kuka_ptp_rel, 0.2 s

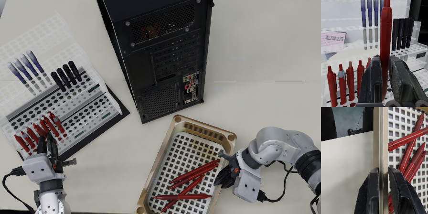R joints -69 -59 75 20 15 -63 63, 213 -76 76, -33 56 -76, 29 82 49, 9. L joints -56 97 -119 -12 -65 -76 53, 288 333 175, 96 27 8, 27 -96 0, 9. Camera 20 3 868, 45 8 -89, 5 -100 -7

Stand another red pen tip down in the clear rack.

R: GRIP(0.0)
L: PTP_REL {A1 9.36, A2 -1.73, A3 12.41, A4 3.29, A5 -10.33, A6 3.40, A7 -9.27}
L: GRIP(0.0)
